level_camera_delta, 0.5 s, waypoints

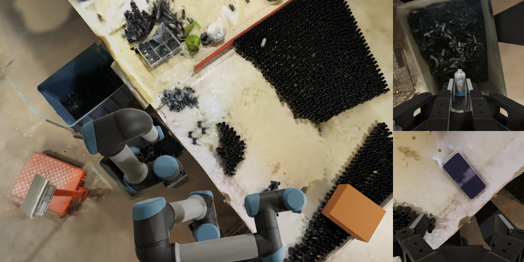R 326 1151 -31, -1 100 -2, -14 -2 -99, 85. L -385 1536 315, 1 100 -4, 49 -4 -87, 14. Camera 1457, 0 97 23, 100 0 0

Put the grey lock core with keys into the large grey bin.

R500500500 L474535469505497501486
